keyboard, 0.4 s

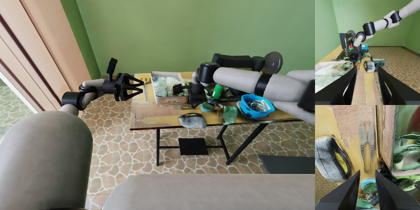R 181 495 488, 0 100 1, 6 -1 100, 33. L -64 339 425, 100 0 -1, -1 -1 -100, 45. Base. Camera 527, 0 72 70, 100 0 0

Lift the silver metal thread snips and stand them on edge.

R> d3 f10 x1
